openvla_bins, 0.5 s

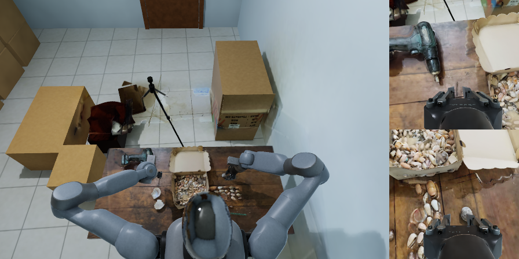R 204 308 1410, -29 50 82, 13 -82 55, 36. L -231 289 1353, 2 29 96, 100 8 -5, 20. Camera 1393, 1 -56 -83

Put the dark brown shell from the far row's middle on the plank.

128 151 120 128 121 116 65 128 128 128 128 128 128 50
